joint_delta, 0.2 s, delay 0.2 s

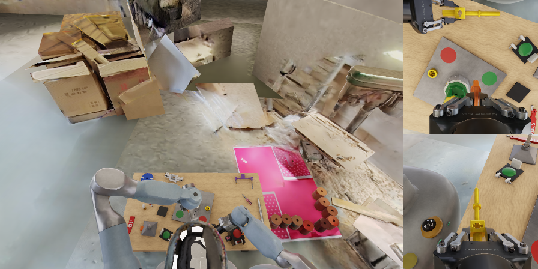R joints -43 48 -13 97 -2 -6 -68, 284 -41 382, -21 66 -72, 96 29 -2, 26. L joints 132 68 -90 -112 4 17 65, 410 45 541, 24 7 -97, -27 96 0, 9. Camera -59 1 1676, 68 -3 -74, -1 -100 2

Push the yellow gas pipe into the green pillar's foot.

R501476547503535474512481 L500500500500500500500491
